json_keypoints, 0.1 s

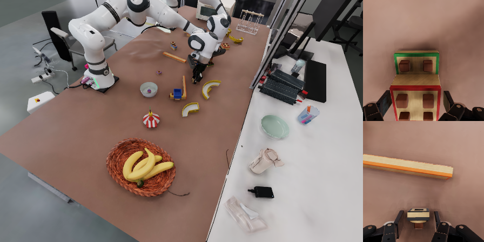R 562 -189 18, -20 -15 -97, -61 79 0, 50. L 558 110 29, -22 15 -96, -57 -82 0, 81. Camera 851 -1151 851, -20 55 -81, 90 43 7
{"right": {"points": [586.3, -170.4, 134.2, 583.5, -216.7, 18.2, 541.0, -161.3, 18.2]}, "left": {"points": [583.8, 92.1, 145.1, 529.1, 68.4, 29.3, 586.7, 151.5, 29.3]}}

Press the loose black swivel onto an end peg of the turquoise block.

{"right": {"points": [585.5, -170.6, 133.6, 583.2, -216.6, 17.4, 540.5, -161.3, 17.3]}, "left": {"points": [582.9, 92.0, 143.2, 528.6, 68.2, 27.2, 586.3, 151.5, 27.4]}}
